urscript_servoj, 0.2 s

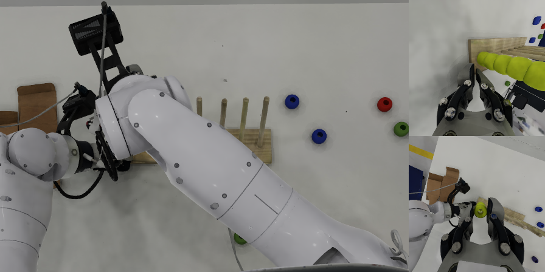R joints -17 -108 42 -49 -64 30 67, 581 136 244, 55 19 -81, 32 -95 -1, 28. L joints 30 -81 -79 -22 39 -22 -62, 544 159 18, 21 -64 -74, -7 -77 64, 0. Camera 190 40 1052, 35 -3 -94, -8 -100 0
servoj([-0.2978, -1.8931, 0.7351, -0.8492, -1.1186, 0.5269, 1.1617]) # right
rq_move(194) # right
servoj([0.5198, -1.4198, -1.3758, -0.3755, 0.6779, -0.3904, -1.0867]) # left
rq_move(255) # left

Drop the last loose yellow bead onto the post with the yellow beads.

servoj([-0.3019, -1.8939, 0.7328, -0.8402, -1.1187, 0.5261, 1.1498]) # right
rq_move(219) # right
